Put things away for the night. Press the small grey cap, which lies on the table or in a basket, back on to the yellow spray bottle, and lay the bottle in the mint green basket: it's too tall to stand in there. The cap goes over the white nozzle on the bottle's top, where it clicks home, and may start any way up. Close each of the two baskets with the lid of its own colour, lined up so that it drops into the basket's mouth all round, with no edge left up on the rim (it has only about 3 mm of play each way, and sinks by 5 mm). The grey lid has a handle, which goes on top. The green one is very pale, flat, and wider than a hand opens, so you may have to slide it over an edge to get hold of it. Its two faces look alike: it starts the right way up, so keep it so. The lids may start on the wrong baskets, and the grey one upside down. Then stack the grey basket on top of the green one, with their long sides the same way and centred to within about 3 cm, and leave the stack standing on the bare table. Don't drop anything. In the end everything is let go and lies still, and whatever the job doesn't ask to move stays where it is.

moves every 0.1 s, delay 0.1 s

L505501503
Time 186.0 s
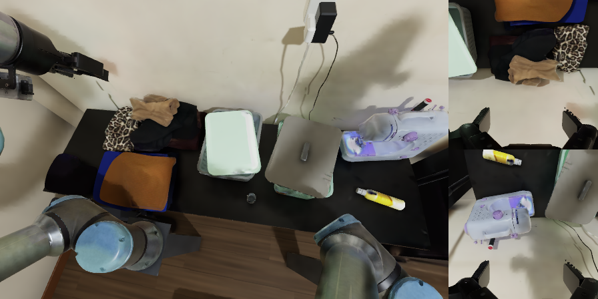C565 R618583306508588547402499518088 L413585338506588547401498516088

L518503510498501499500
L538507520496503498500
L561512529493504498500
L582518534491505498500
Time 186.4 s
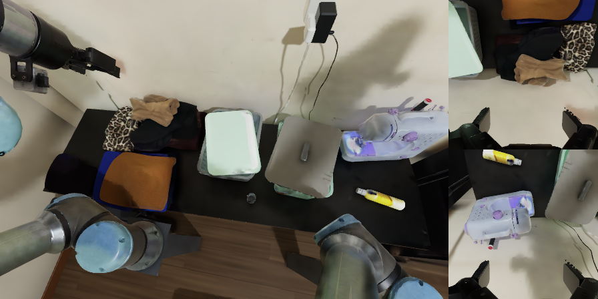C565 R618583306508588547402499518088 L422586342508590544402500518088

L602526534489505498500
L618535529488506498500
L632546519488506500500
L640556506488506501500
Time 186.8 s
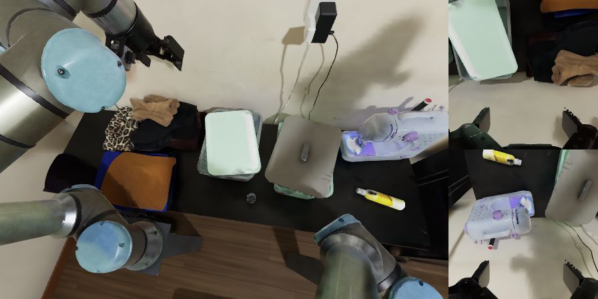C565 R618583306508588547402499518088 L460597354512595530403505525088

L645565490488506503500
L591544489492503502500
L589548479492503503500
L597559468492503503500
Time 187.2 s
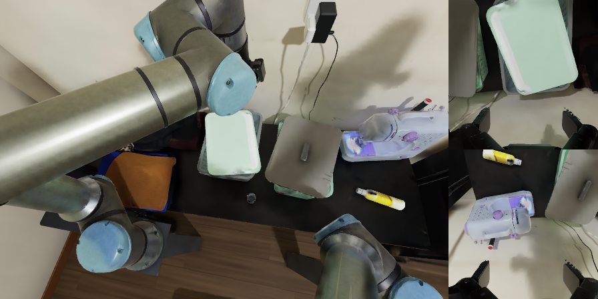C565 R618583306508588547402499518088 L504617352511598516405506530088

L585552470493504503500
L574552465494503504500
L575558457494503505500
L591576440493503506500
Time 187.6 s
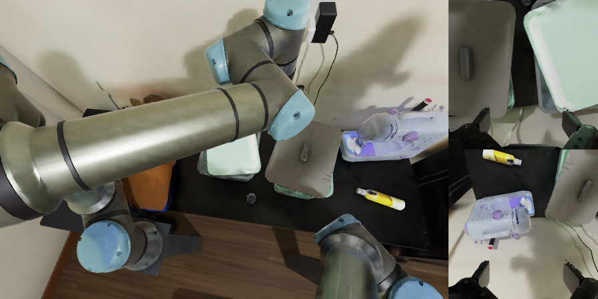C565 R618583306508588547402499518088 L534636340507600507406504533088

L568565446495503505500
L549550456496502504500
L529531472498501503500
L513513487
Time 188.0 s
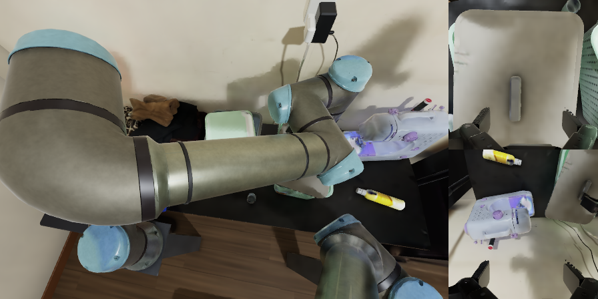C565 R618583306508588547402499518088 L558659321501600500407500536088

L503503497
hold
hold
hold
L501506500500500500462
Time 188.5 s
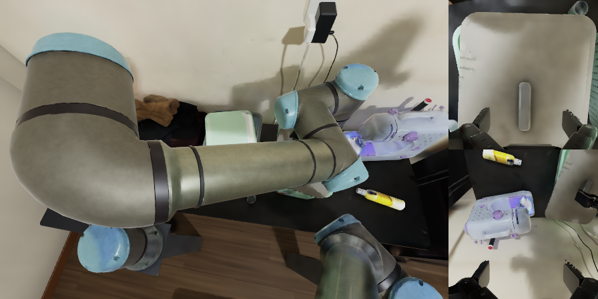C565 R618583306508588547402499518088 L560661319500600500407500536088

L501512501500500500462
L501517501500500500464
L500518501500500500479
L500518501500500500493
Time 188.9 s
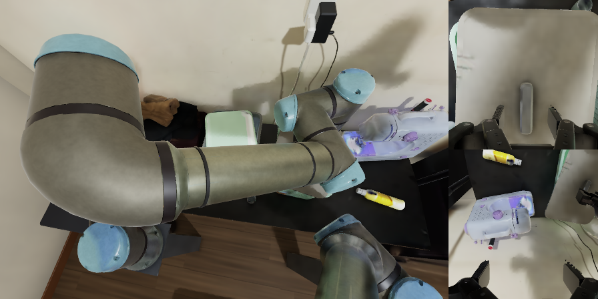C565 R618583306508588547402499518088 L561665319500600500407500536054

L499517501
L499516501
L499510501499501500460
L499505500499501500460
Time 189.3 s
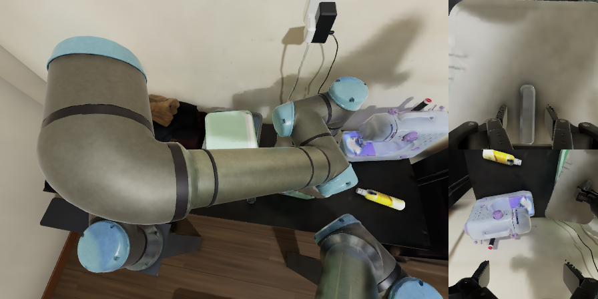C565 R618583306508588547402499518088 L561670319500600500407500536049

L499501500500500500460
L500500500500500500467
L500500500500500500481
L500500500500500500482
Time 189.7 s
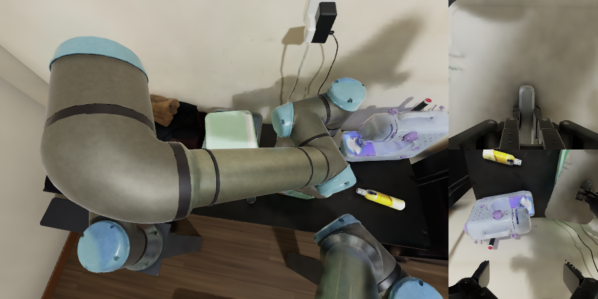C565 R618583306508588547402499518088 L561671319500600500407500536018

L500500500500500500482
L500500500500500500482
hold
hold
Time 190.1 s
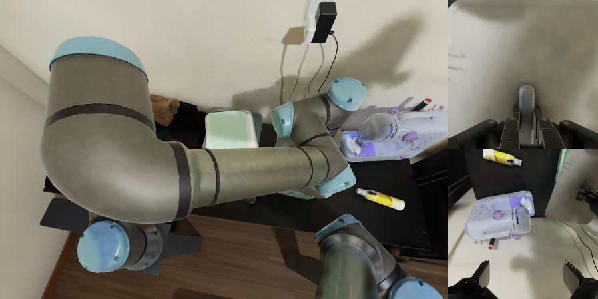C565 R618583306508588547402499518088 L561671319500600500407500536018

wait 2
L499477500
L498455500500499500490
L488442494500494500490
L477449489500489500490
L463457482500484500490
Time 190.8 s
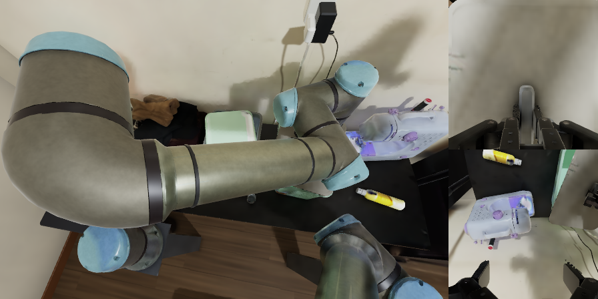C565 R618583306508588547402499518088 L558657318500600500405500532018

L457462479500482500490
L453464477500480500490
L453464477500480500490
L470477486500488500490
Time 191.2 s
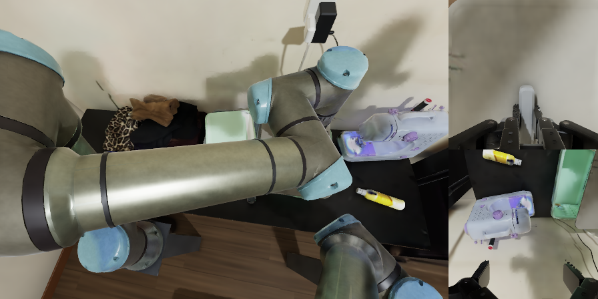C565 R618583306508588547402499518088 L542643311500600499400500510018

L488490494501495500490
hold
hold
hold
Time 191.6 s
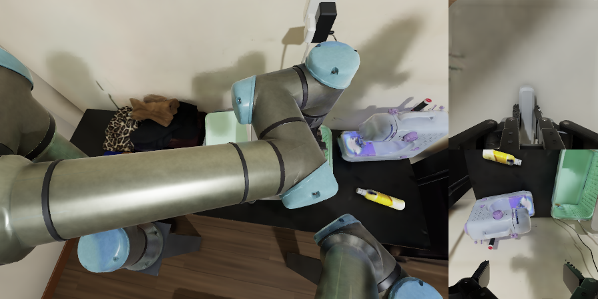C565 R618583306508588547402499518088 L537639308500600500400500502018

hold
L489499506500499500490
L460498523500495500490
L419496543500488499490
L381498552500483499490
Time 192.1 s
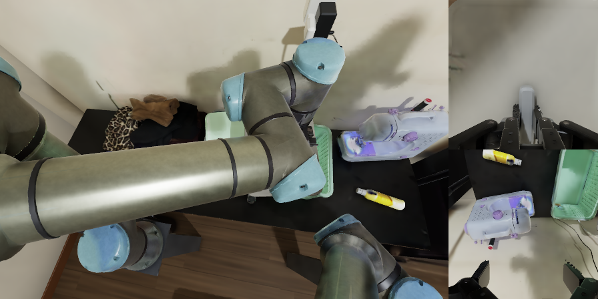C565 R618583306508588547402499518088 L528638313500600500400500498018

L356502546500479499490
L346509531500478499490
L351515512500478499490
L369519496500481499490
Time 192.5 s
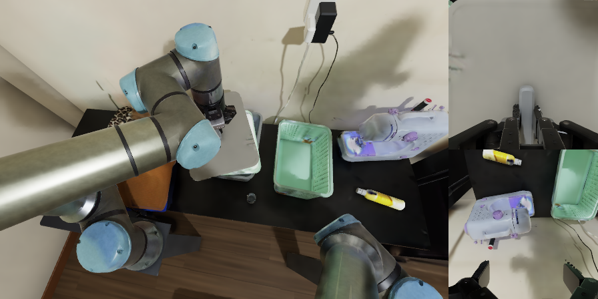C565 R618583306508588547402499518088 L476640328501600500404501472018

L398519487500484500490
L437514488500490500490
L473506494500496500490
L493501499
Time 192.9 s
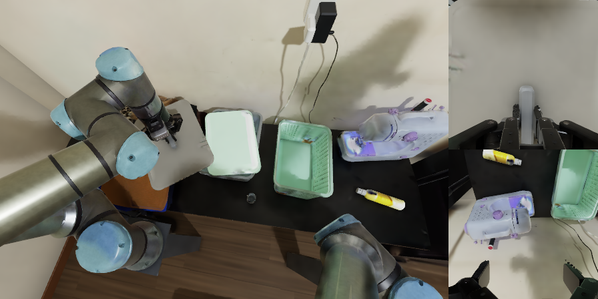C565 R618583306508588547402499518088 L442646325501600500411501455018

hold
hold
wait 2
L492500503500498500490
L470503511500495500490
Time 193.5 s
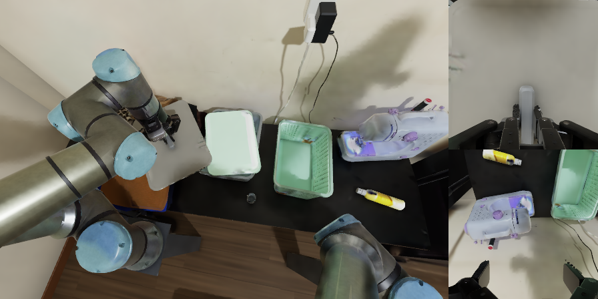C565 R618583306508588547402499518088 L441647325501600500411501455018

L440505519500491500490
L417508521500488500490
L410508514500487500490
L419507506500488500490
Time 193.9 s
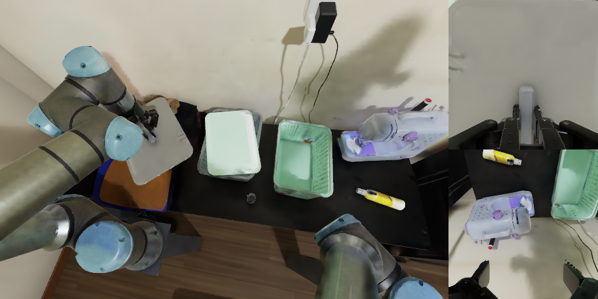C565 R618583306508588547402499518088 L419648331501600500416501445018

L444505500500492500490
L474503499500496500490
L494501500
hold
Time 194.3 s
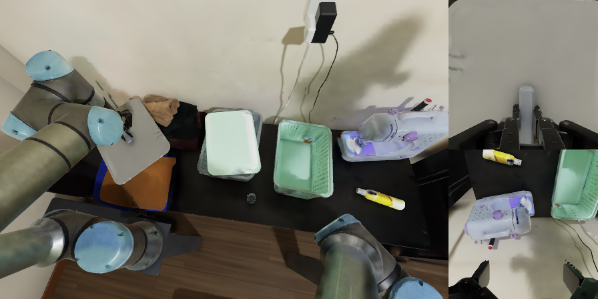C565 R618583306508588547402499518088 L400650332501600501422501437018

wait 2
R502503501500501501500
R508510502499504503500
R517522504498509506500
R526535506497514510500
R532548506496518513500
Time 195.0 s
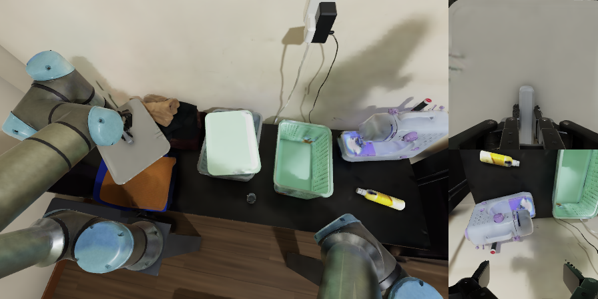C565 R622588307507589546403494525088 L400650332501600500422501437018

R536558505495522515500
R537568502493525516500
R537575498492528518500
R534582493492531519500
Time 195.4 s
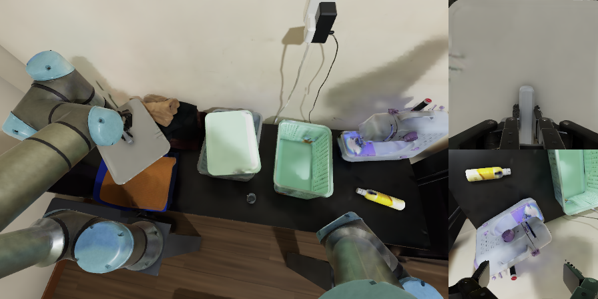C565 R635610308501593538417480552088 L400650332501600500422501437018

R530587489491533519500
R523590484490534519500
R516590480489534519500
R508587476489534518500
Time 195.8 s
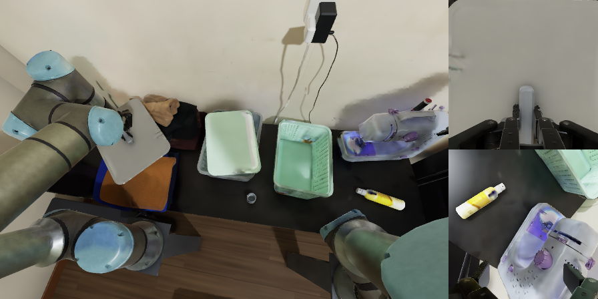C565 R645642304492596528453471583088 L400650332501600500422501437018

R500584474488533518500
R493578472488532517500
R488571472488530515500
R484562473489528513500
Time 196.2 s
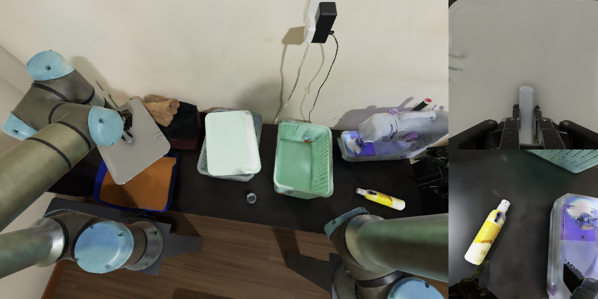C565 R645672295480596520498480598088 L400650332501600500422501437018

R482553475490525512500
R481544477491521511500
R483534481492517508500
R486524486494513506500
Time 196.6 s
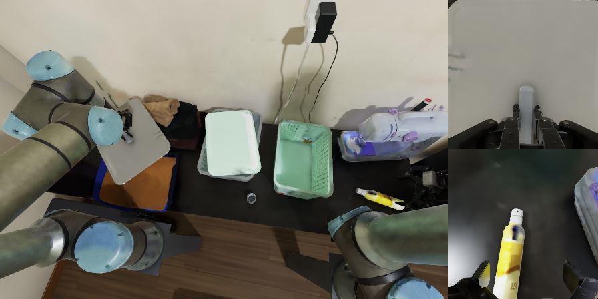C565 R638691286471595515530494595088 L400650332501600500422501437018

R492514492496508503500
R496506496498503502500
R499502499
hold
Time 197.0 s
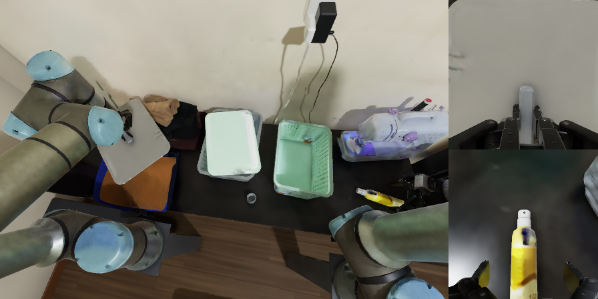C565 R636696283469594513539500592088 L400650332501600500422501437018

hold
hold
hold
R500506500500500500478
R500512500500500500478
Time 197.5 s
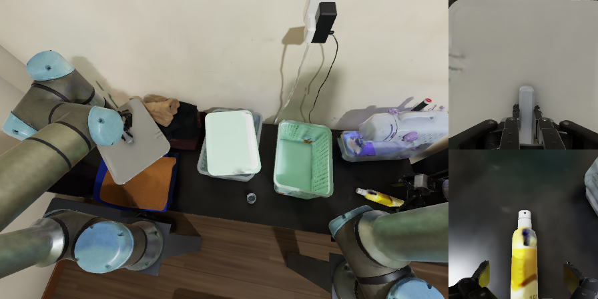C565 R636696283468594513539500592087 L400650332501600500422501437018

R500517499500500500479
R499517499
R499516499
R499516499
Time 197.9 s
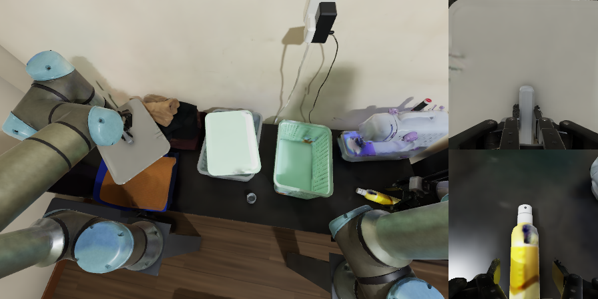C565 R636702283469594513538500592065 L400650332501600500422501437018

R500514500
R500509499500500500460
R500503500500500500460
R500500500500500500460
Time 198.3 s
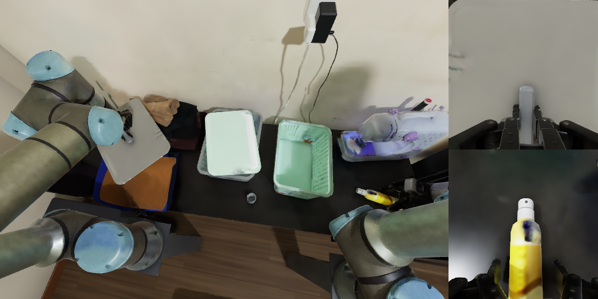C565 R636706283468594513538500592056 L400650332501600500422501437018

R499500500500501500460
R499500500500500500462
R499500500500500500462
R500500499500500500462
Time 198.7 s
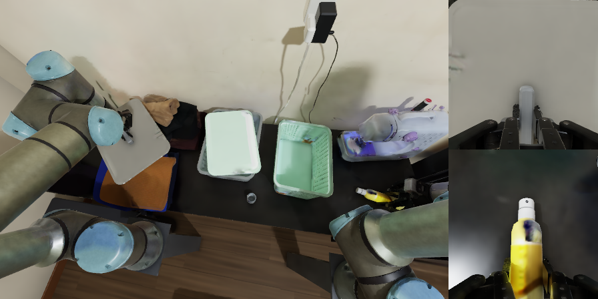C565 R636706283469594513539500592039 L400650332501600500422501437018

hold
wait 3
R500478500
R500455500
R496442500500499497490
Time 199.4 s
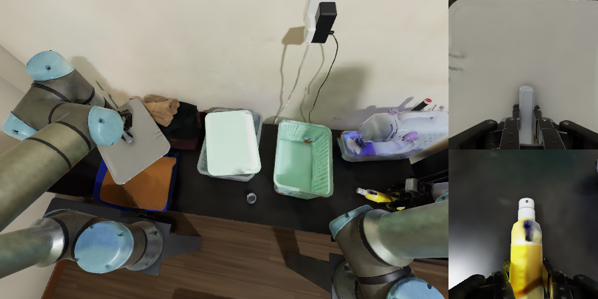C565 R635702282468594513539500592039 L400650332501600500422501437018

R491447498499497495490
R479457496497494490490
R472464494496493487490
R464470493495491483490
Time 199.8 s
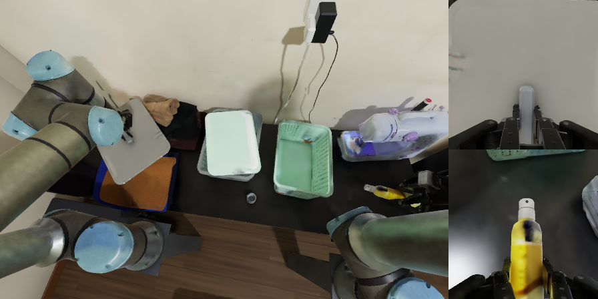C565 R631684281476597510535499594039 L400650332501600500422501437018

R463472492495491482490
R461473492495490482490
R462473491495491482490
R462472491495490482490
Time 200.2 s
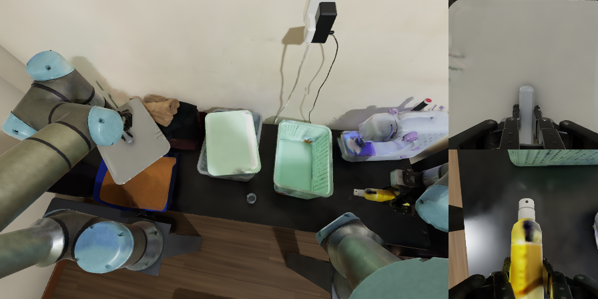C565 R617673278498600502523499597038 L400650332501600500422501437018

R461472492495490482490
R461472492495490482490
R461472492495490482490
R462471492496490481490
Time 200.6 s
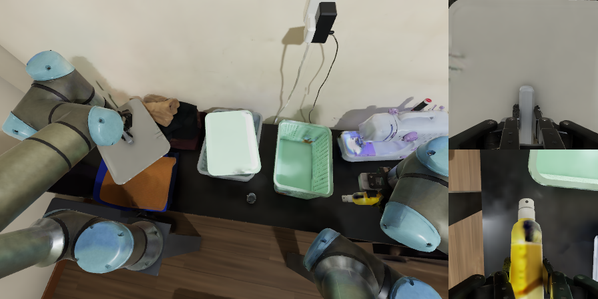C565 R602663275521598496511502599038 L400650332501600500422501437018

R462471493496490482490
R462471493496491482490
R462471493495491482490
R461471492495490482490
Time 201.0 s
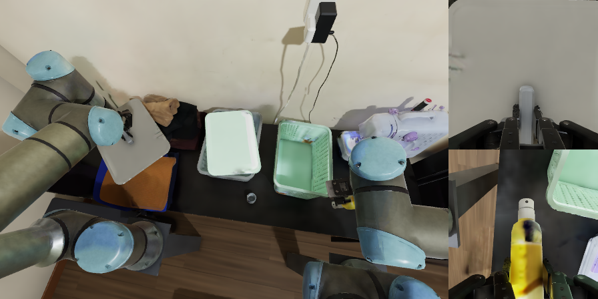C565 R588652272544590494499507600038 L400650332501600500422501437018

R461471492495490482490
R461471492495490482490
R461471493495491481490
R461471493495490482490
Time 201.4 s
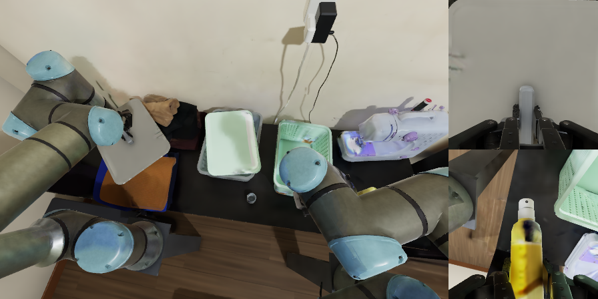C565 R574642269565576496490515598038 L400650332501600500422501437018

R461471493495490482490
R461471493495490482490
R460471493495491482490
R475482495497494489490
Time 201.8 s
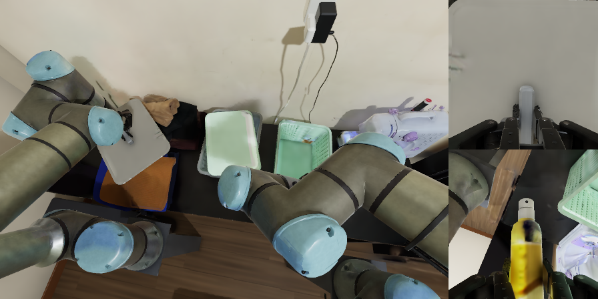C565 R560631266581559500482525595038 L400650332501600500422501437018

R489493498499498495490
hold
hold
hold
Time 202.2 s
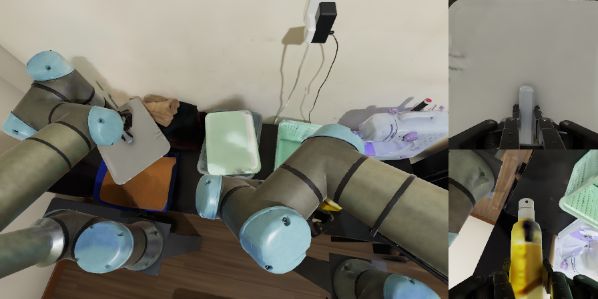C565 R555628265585553502481527594038 L400650332501600500422501437018

hold
R495504505501498500490
R483515517503494498490
R465532532508489496490
R449549541512484495490
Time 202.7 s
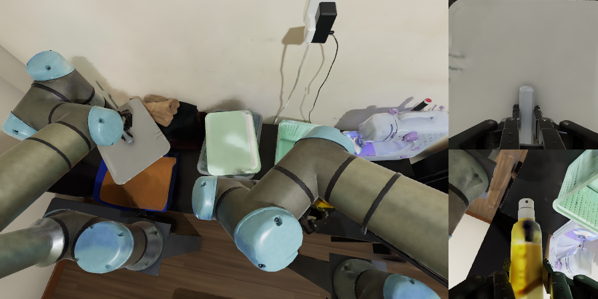C565 R552631269585551507477525594038 L400650332501600500422501437018

R437562542515480495490
R431571536515478495490
R432574526515479496490
R440569515514481498490
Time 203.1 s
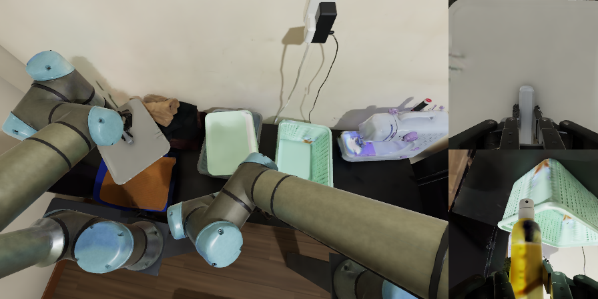C565 R529654283583542537455511589038 L400650332501600500422501437018

R453557507512484499490
R471537502507490499490
R487517500503495499490
R497504500
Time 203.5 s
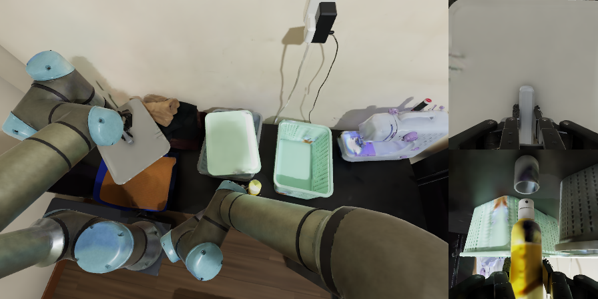C565 R513673286575534556440501580038 L400650332501600500422501437018

hold
hold
hold
R500505499
R500508499
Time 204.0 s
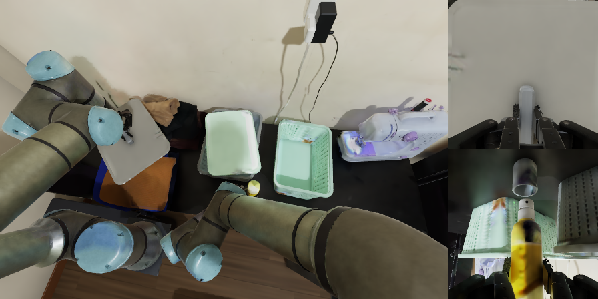C565 R513673286575534557439500579038 L400650332501600500422501437018

R500510499
R500509499
R500509499
R500508499
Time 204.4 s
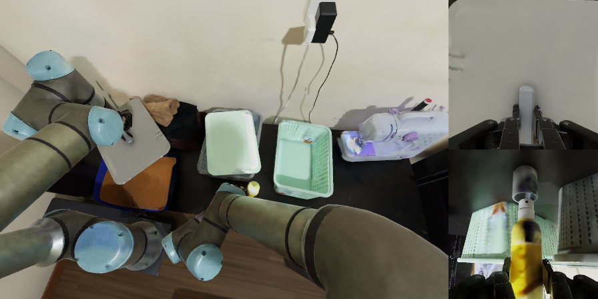C565 R513676286575534557439500579038 L400650332501600500422501437018

R500507499
R500507499
R500506499
R500506499
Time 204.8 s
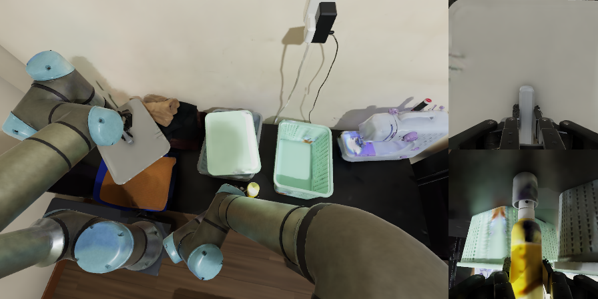C565 R513679286575534557439500579038 L400650332501600500422501437018

R500505499
R500505499
R501504499
R501503499
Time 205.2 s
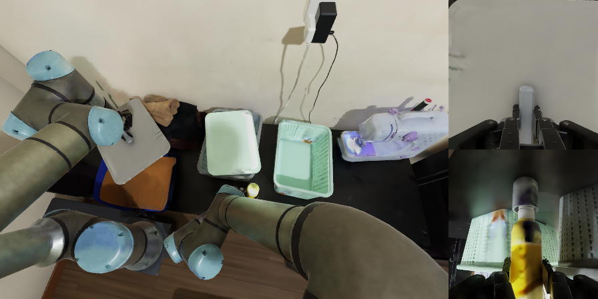C565 R513680286575534557439500579038 L400650332501600500422501437018

R500503499
R500503499
R500504499
R500503499
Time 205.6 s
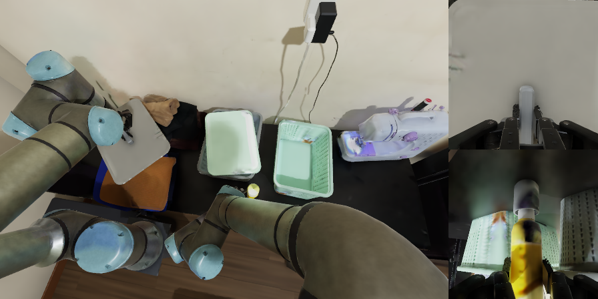C565 R513681286575534557439500579038 L400650332501600500422501437018

R500503499
R500503499
R500504500
R500504500500501501490
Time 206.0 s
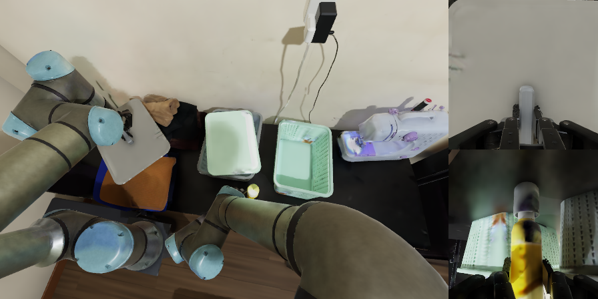C565 R513682285575534557439500579038 L400650332501600500422501437018

R500503499
R500502499
hold
hold
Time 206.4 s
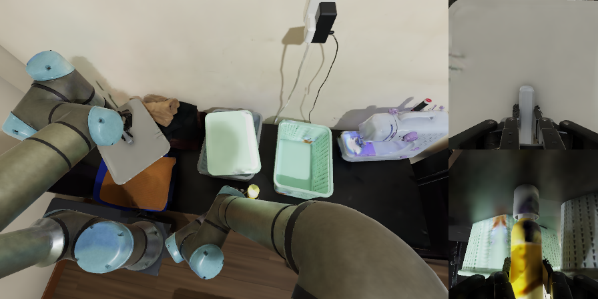C565 R513683285575535557440500580038 L400650332501600500422501437018

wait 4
R500501500
hold
R500502500
hold
R500502500
R500502500
R500502500
